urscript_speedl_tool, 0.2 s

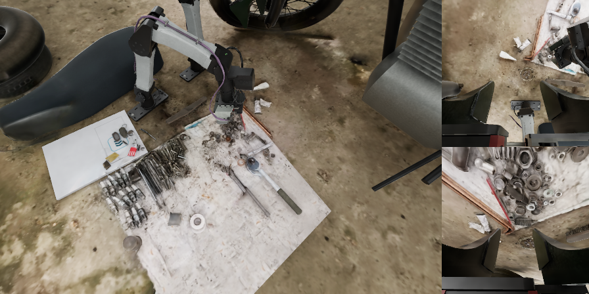R 49 694 546, 16 98 -9, -97 17 15, 60. L 114 410 704, 48 79 -38, -67 5 -74, 87. Camera 772, 0 89 45, 100 0 0

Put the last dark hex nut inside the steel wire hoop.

speedl(in_tool([0.003, -0.002, -0.012, 0.01, 0.02, 0.00]), a=5) # right
rq_move(79) # right
speedl(in_tool([0.000, 0.000, 0.000, 0.00, 0.00, 0.00]), a=5) # left
rq_move(0) # left
